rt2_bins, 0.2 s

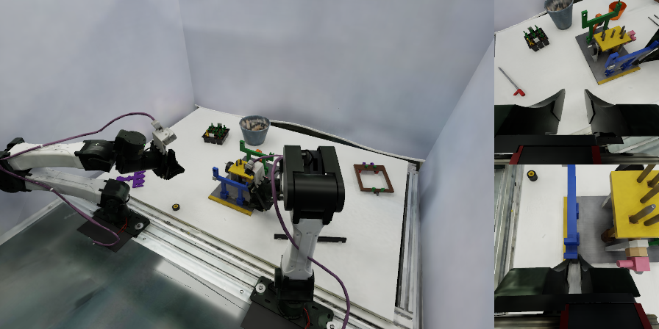R 239 -67 34, 1 85 -52, 100 -2 -1, 12. L 190 187 145, 89 -28 -36, -34 -93 -11, 44. Camera -290 -340 692, 68 37 -63, 47 -88 -1

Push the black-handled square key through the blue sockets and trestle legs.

0 128 129 128 129 129 129 165 128 128 128 128 128 128 127
